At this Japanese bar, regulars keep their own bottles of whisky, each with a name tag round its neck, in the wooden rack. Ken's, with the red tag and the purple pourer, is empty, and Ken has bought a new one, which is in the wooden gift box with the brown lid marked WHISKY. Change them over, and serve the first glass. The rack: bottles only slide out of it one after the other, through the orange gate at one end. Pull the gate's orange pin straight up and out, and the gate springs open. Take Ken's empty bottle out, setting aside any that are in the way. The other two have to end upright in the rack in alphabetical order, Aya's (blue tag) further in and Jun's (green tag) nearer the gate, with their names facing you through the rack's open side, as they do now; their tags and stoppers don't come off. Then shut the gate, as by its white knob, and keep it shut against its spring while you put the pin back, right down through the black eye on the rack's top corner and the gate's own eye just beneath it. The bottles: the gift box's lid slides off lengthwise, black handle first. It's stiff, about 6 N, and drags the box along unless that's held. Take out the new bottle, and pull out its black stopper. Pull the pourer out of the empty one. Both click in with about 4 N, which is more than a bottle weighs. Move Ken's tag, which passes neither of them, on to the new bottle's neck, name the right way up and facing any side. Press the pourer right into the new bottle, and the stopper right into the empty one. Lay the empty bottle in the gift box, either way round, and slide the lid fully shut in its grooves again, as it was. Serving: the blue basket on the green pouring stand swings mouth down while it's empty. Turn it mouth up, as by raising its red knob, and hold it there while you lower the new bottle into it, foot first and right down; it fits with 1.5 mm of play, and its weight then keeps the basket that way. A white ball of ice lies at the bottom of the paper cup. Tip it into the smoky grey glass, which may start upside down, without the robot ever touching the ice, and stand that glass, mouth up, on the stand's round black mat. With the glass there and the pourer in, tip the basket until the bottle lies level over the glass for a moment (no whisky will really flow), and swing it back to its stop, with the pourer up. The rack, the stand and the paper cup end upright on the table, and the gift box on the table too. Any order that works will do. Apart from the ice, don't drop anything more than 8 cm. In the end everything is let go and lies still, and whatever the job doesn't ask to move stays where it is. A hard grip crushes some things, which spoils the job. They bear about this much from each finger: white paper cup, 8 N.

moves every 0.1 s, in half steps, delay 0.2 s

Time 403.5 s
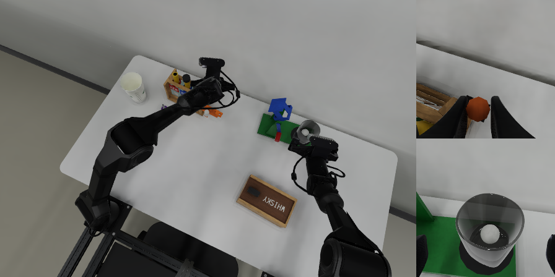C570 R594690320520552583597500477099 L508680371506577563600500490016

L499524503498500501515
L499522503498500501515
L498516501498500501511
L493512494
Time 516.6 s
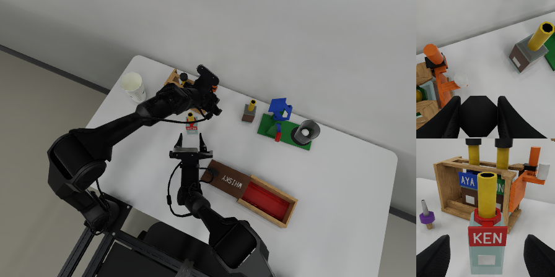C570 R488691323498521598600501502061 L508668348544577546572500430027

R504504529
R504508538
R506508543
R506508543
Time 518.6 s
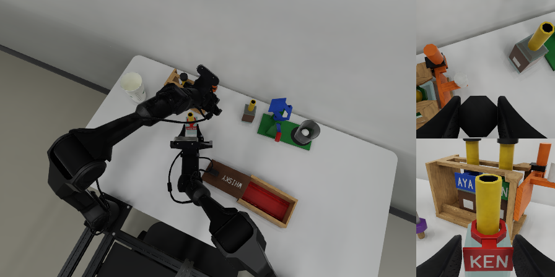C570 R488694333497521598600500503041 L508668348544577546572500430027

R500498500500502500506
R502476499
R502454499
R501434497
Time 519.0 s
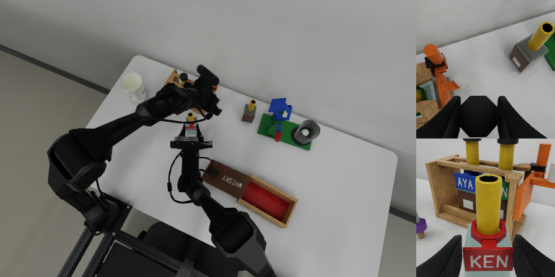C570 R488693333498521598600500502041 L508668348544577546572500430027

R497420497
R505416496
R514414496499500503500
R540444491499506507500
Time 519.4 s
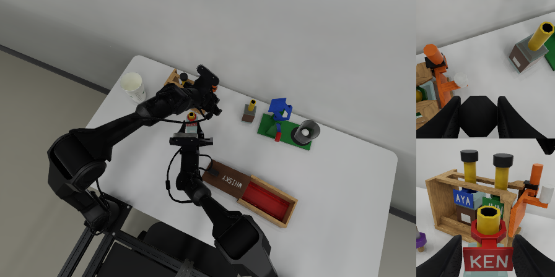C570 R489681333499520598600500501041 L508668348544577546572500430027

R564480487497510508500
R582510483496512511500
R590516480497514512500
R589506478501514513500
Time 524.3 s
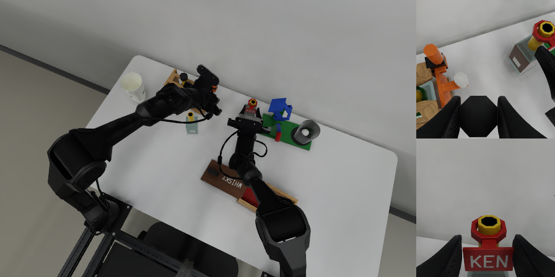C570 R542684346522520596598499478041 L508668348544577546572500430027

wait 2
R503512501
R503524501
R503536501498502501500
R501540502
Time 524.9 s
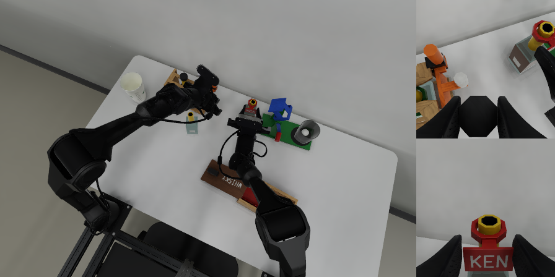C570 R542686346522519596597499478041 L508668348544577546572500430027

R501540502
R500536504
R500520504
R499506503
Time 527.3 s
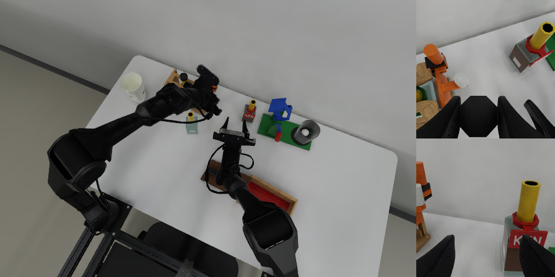C570 R524688336514517598599500486048 L508668348544577546572500430027

R423498484505492498495 L461506480
R421500480504492498500 L450506472
R422500478504492500500 L441508465
R424500477504492500500 L440508463
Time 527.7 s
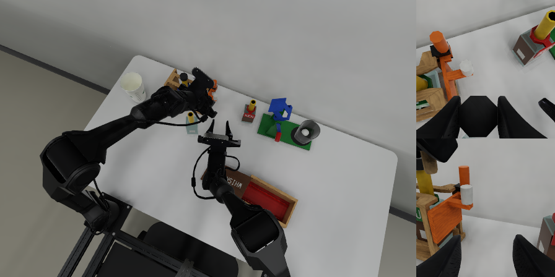C570 R510687334508514599600501492042 L501669345543578546572501431027

R430500476506492499500 L443510466
R439500477504494498500 L451508469
R452500480504496498500 L459508472
R461500482504496498500 L467506475
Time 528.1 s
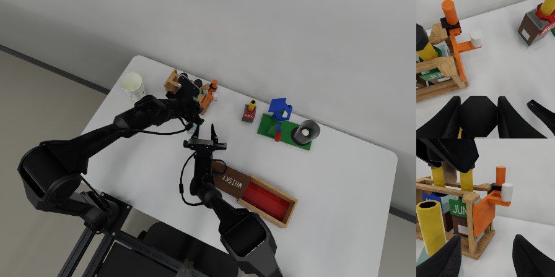C570 R499687330502511599600501497042 L492671340544578546572501430027

R470500487 L474506481
R477500488 L478504486
R480500489502500499500 L481504487
R484502489 L484504488
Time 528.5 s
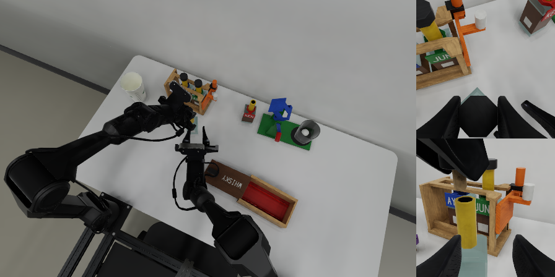C570 R492687328500510600600501500042 L487672336544577546572501430027

R486502489502500499500 L485504487
R487502490 L486504489
R485500491501500497500 L484504489
R490500491 L488502492
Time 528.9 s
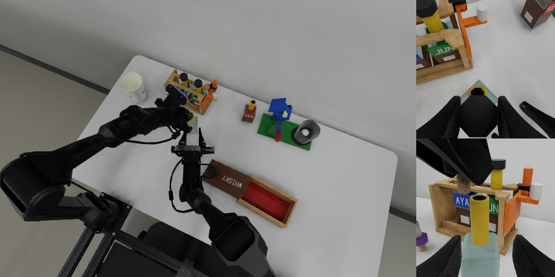C570 R489687327499509600600501501042 L485673335544577546572501430027

R495502494 L493502494
R500502496 L496500495
L498500495
L498500495
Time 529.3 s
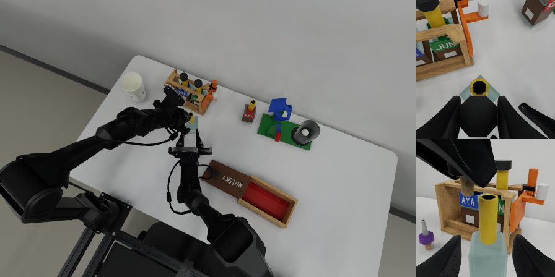C570 R488687326498509600600501502042 L484673334544577546571501430027

L498500496
hold
hold
hold
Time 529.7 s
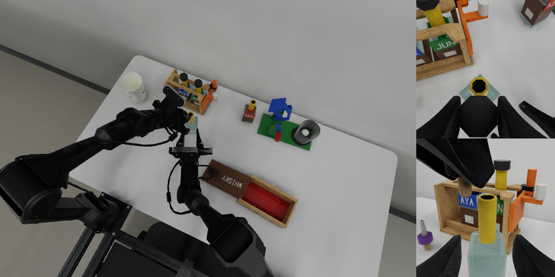C570 R488687326499509600600500501042 L484673334545577546572500430027

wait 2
L508500508
L518502516
L524502524
L528504529499500503490
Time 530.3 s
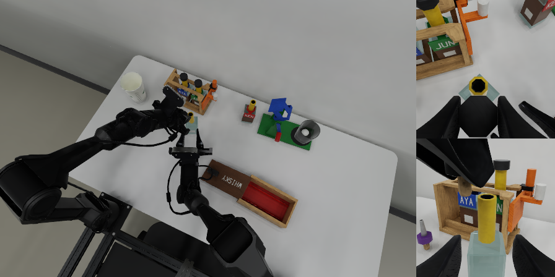C570 R488687326499509600600500501042 L484672334545577546572500430027

L524506524
L519508518
L512510508
L508510503
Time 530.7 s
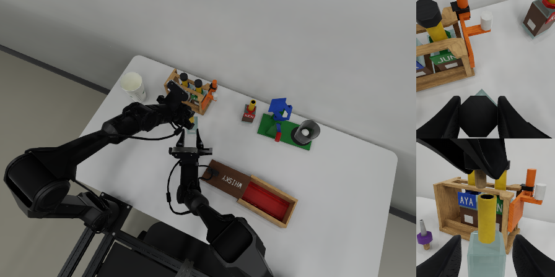C570 R488687326499509600600500501042 L488672339545576547572500431027

L506508499
L506508499
L506506499
L506506499
L504508498
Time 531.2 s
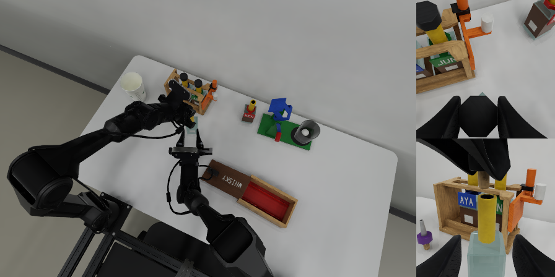C570 R488687326499509600600500501042 L488673340544576547572500431027

L501510497
L501510497
L499510498
L500512500
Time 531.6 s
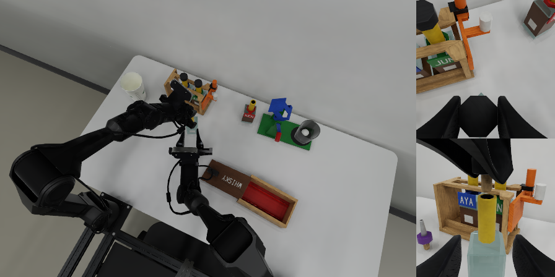C570 R488687326499509600600500501042 L489674340544577546572500431027

L500512500
L500514500
L500516500
L500518500
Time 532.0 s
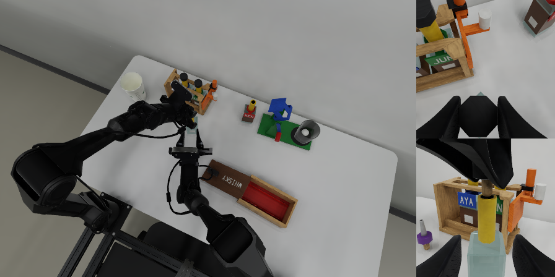C570 R488687326499509600600500501042 L489675340543578546572500431027

L500520500
L500516500
L501508502
L501504502
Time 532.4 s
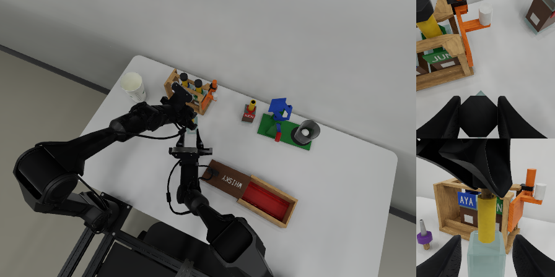C570 R488687326499509600600500501042 L489678339543578546572501431027

hold
hold
hold
hold
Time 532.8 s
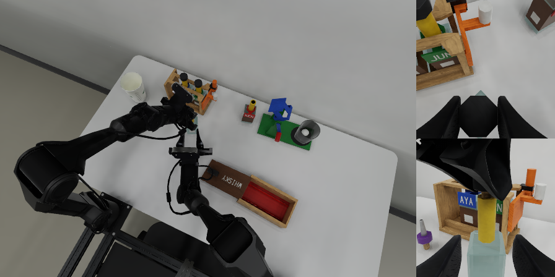C570 R488687326499509600600500501042 L489678340544578546572501430027

hold
hold
hold
hold
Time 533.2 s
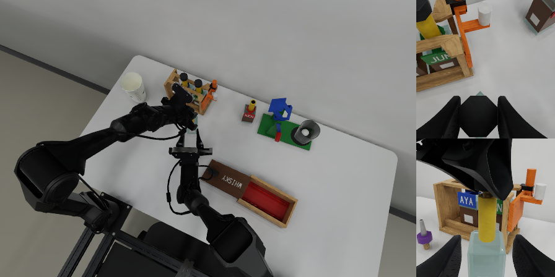C570 R488687326499509600600500501042 L489678340544577546572501430027

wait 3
L499508498
L499514498
L499518498502500499490
L499518498
L497518497
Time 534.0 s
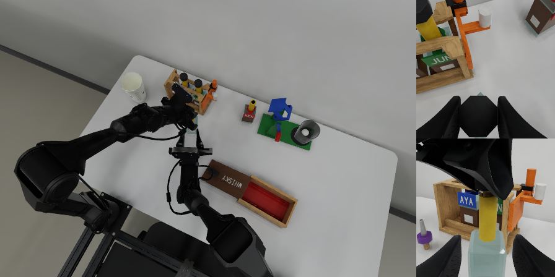C570 R488687326499509600600500501042 L489678340545576548572501431027

L498512496
hold
hold
hold
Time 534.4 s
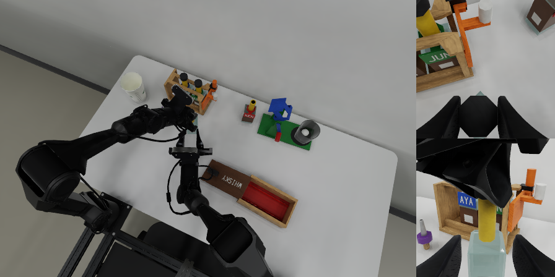C570 R488687326499509600600500501042 L489680340545576547572501431027

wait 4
L500502500498500501518
L500502500498500501518
L500502500498500501514
L500494500
L500490500
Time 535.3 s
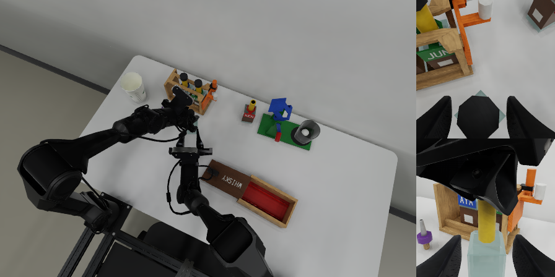C570 R488687326499509600600500501042 L489682340544577546572501430043

L501490502
L501490502
L501490502
L501490502
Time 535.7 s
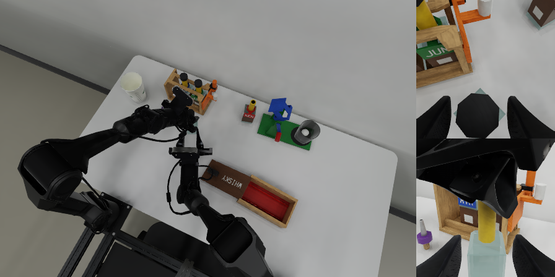C570 R488687326499509600600500501042 L489682339544578546572501430043

L493464494
L483440486
R500500515 L477422488496498502500
R501500528 L476420495494496505500
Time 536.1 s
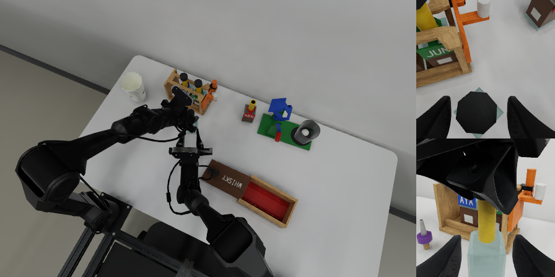C570 R488687326499509600600500501042 L488676338545577545572499430043

R503500536 L478428499491494509500
R503500531 L482452499492494508500
R502500534 L475468509489490509500
R496500535 L472478515486486508500
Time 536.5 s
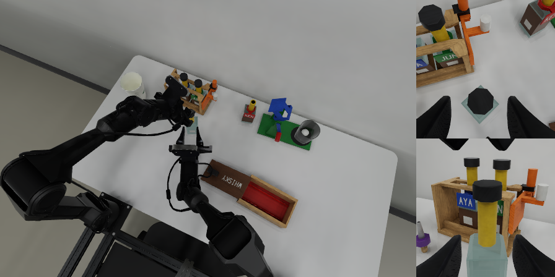C570 R489688330500509600600500500042 L485664337541580543573499432043

R494498536 L471482517484484509500
R496498530 L476492515486488508500
R497498528 L485504511490492507500
R498498525 L490508507495496504500
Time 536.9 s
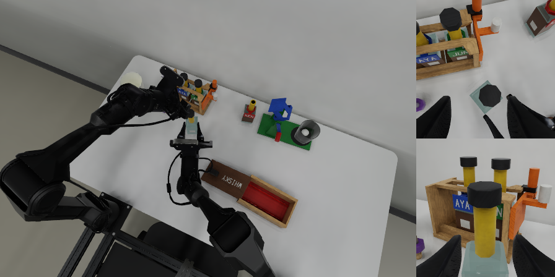C570 R489689334500509600600501500042 L482659339537584540578496437043

R496496526 L494510507
R495496524 L496510506
R495496524 L496510506
R496496521 L496510506
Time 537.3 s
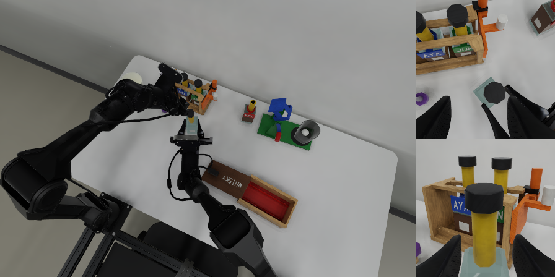C570 R488689337500509600600501500042 L481659339536585540578496438043

R498498516 L498508505
R499496512 L499504503
R497496508
R496494506
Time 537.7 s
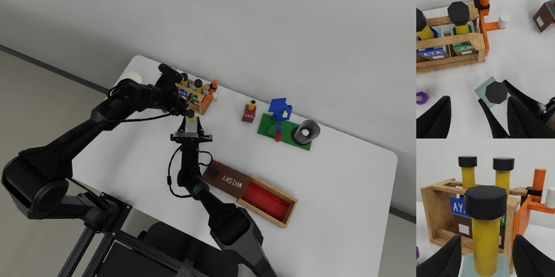C570 R489689339500509600600500500042 L481661340535585539579496439043

R496494506500498500460
R496494506500498500460
R498496505500498500474
R500496504500498500480
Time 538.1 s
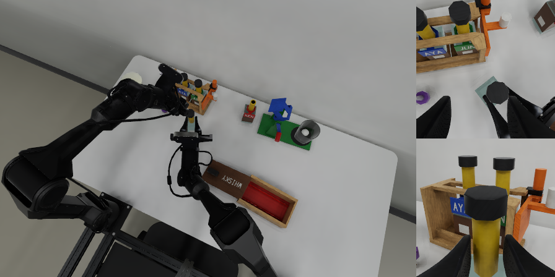C570 R488689339499509600600500501020 L481661340534585539579496439043

R501496502501498502480
R501498502501500502480
hold
hold
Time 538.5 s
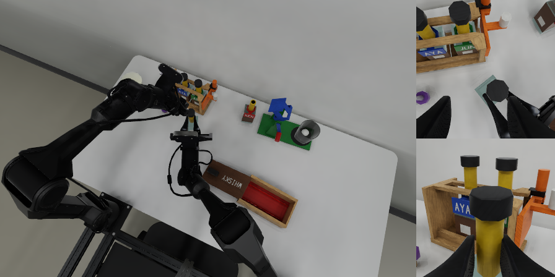C570 R488689340498509600600500502020 L481661340535585539579496439043

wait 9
R509474496497498497490
R518448492496496495490
R540454476484490489490
R558460463480486485490
R553470466483486486490
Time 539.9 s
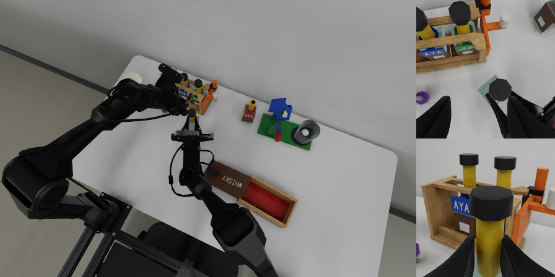C570 R492687337496517598600498504020 L481661340535585539579496439043

R536472469485482487490 L491528500501498493500
R522470471484478489490 L479556498501496487500
R515466469485476491490 L474574496501494482500
R510464469485476491490 L471572504505490482500
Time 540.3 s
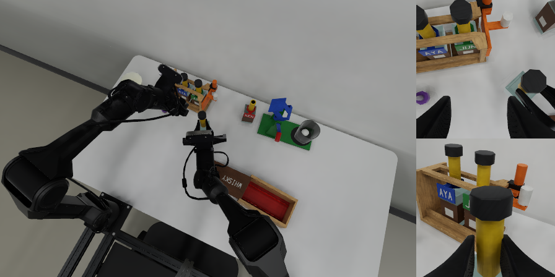C570 R499685333490528596599493512020 L479665340535585540580495440043

R512464468484476489490 L468566516509484485500
R514466468484476489490 L463562525512480488500
R509472476490482491490 L474542520510486493500
R512474473489482490490 L470548522508486499500
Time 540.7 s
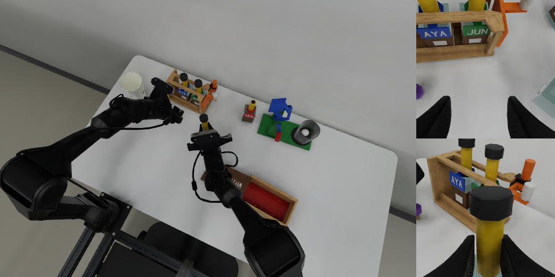C570 R501682328479539590596491526020 L474677341539580545583490446043

R517474469488482488490 L463556525507482501500
R521472462485480485490 L453568532506478504500
R516474471491484489490 L464550523503484503500
R518476466490484487490 L461548522504484505500
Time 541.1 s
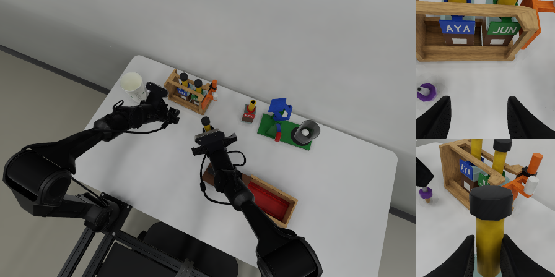C570 R504679322473549583592490537020 L468687346534578552588492454043

R525476458488482483490 L456554524507482506500
R529476452486480482490 L449562527508480508500
R535474441482476479490 L451560522506480508500
R538474428479472478490 L453552517506482508500
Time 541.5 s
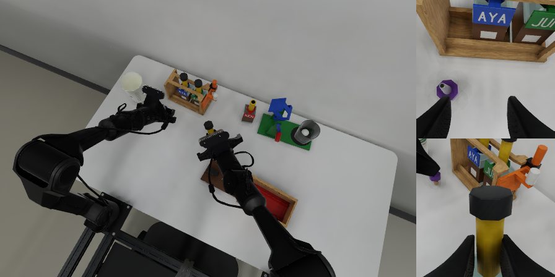C570 R507677317470557577589487544020 L462694350528578557592496461043

R531480438483476481490 L465536509505488506500
R533484435485476481490 L477520503502492504500
R536486429483478481490 L487510499
R538486428483478481490 L492506497
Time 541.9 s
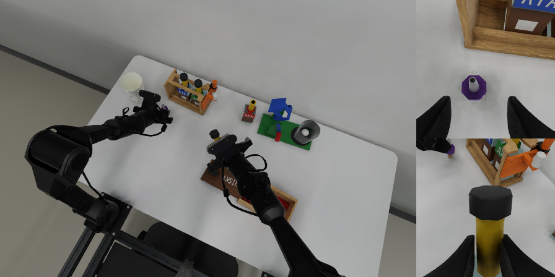C570 R514674306466569564580485558020 L457700352521577561595500468043

R544490426482480479490 L492506497
R547494424481482478490 L492506497
R550498425481484478490 L494506496
R553508428478484475490 L494506496
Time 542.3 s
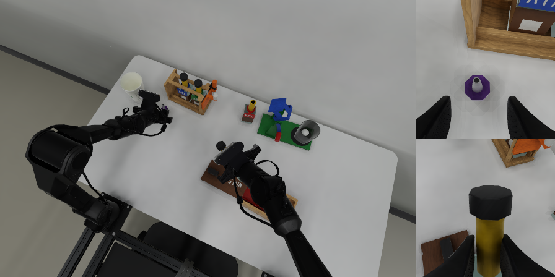C570 R521672295468578553572485567020 L457700352521577561595500468043

R558518428474484472490 L497504497
R547520442479488477490 L497502499
R548528446474488476490
R553536446471486474490
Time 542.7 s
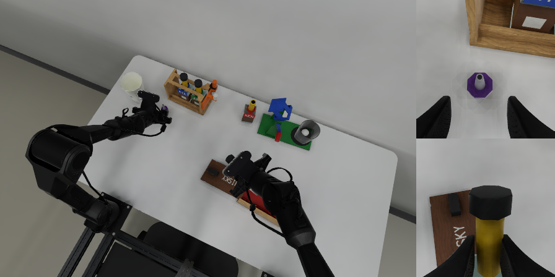C570 R529674286474587542566485573020 L456701352520577561595500469043

R540528458478488479490
R541534460475488478490
R542540462472488475490
R536536469476488480490
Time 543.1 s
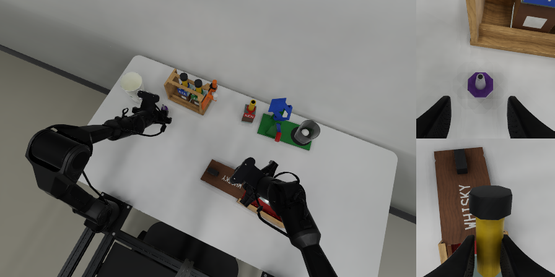C570 R536679279483595527561488579020 L456701352520577561595500469043

R535534471476488480490
R532530475477488484490
R530530474476490485490
R526526475478490486490
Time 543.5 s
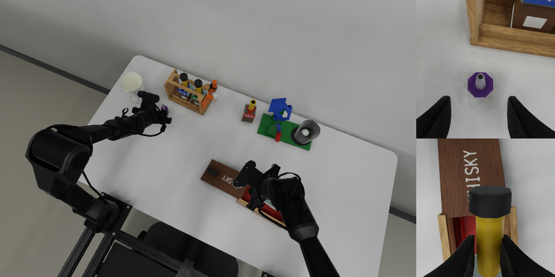C570 R542684275492598515556492583020 L456701352520577561595500469043

R523520477482492488490
R520516480484492489490
R518514481485492491490
R518514481485492491490
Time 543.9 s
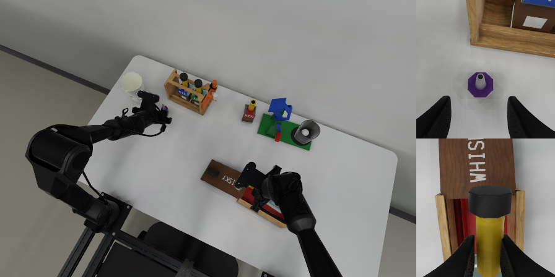C570 R545687273497600507553496585020 L456701352520577561595500469043

R518514481485494491490
R518512481485494491490
R515508485489494494490
R510506487491496495490
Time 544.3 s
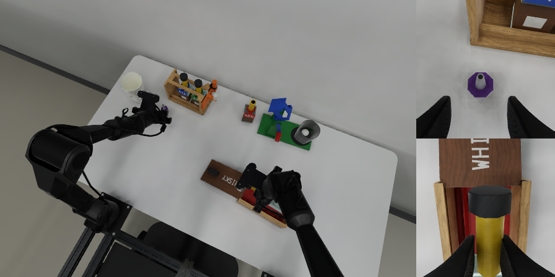C570 R547689272500600503552498586020 L456701352520577561595500469043

R506504489494496496490
R504502489494496496490
R504502489495496498490
R503502488493498499490
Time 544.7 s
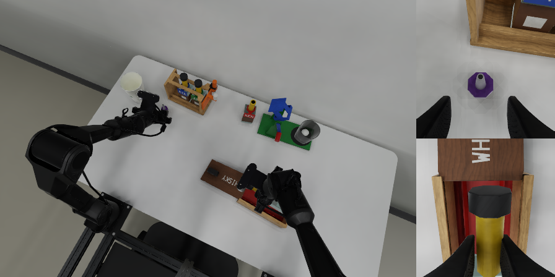C570 R548689271501600502551498586020 L456701352520577561595500469043

R502502490495498498490
R501502493
hold
hold
